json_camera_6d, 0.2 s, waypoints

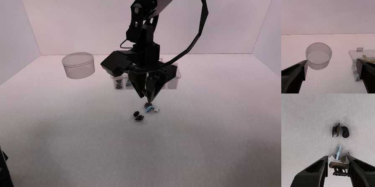R 14 0 437, 1 81 59, -72 -40 57, 23. L -254 -217 304, 13 -19 97, 99 -3 -14, 69. Camera 337, -1 -81 -59
{"right": {"position": [0.014, 0.000, 0.437], "rotation": [-0.694, 0.431, -0.576, -0.720, -0.403, 0.565], "gripper": 0.023}, "left": {"position": [-0.254, -0.217, 0.304], "rotation": [-0.053, -0.982, -0.183, 0.990, -0.027, -0.141], "gripper": 0.069}}

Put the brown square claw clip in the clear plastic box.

{"right": {"position": [0.023, -0.016, 0.456], "rotation": [-0.783, 0.375, -0.496, -0.622, -0.457, 0.636], "gripper": 0.016}, "left": {"position": [-0.254, -0.217, 0.304], "rotation": [-0.051, -0.982, -0.184, 0.990, -0.025, -0.140], "gripper": 0.069}}
